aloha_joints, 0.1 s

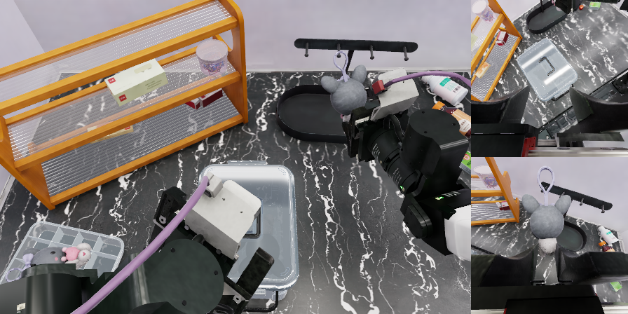R joints 18 87 44 32 -1 -4, 439 -169 177, 93 31 -19, 32 -94 8, 33. L joints -72 63 63 -39 -34 -17, 173 50 244, 74 -43 -52, -56 -82 -12, 87. Camera 4 0 705, 56 7 -83, 4 -100 -6
[-1.255, 1.108, 1.099, -0.683, -0.599, -0.301, 0.94, 0.309, 1.524, 0.769, 0.566, -0.018, -0.072, 0.36]

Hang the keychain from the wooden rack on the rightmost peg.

[-1.402, 1.221, 1.174, -0.871, -0.916, -0.704, 0.95, 0.252, 1.614, 0.681, 0.839, 0.118, -0.019, 0.00]
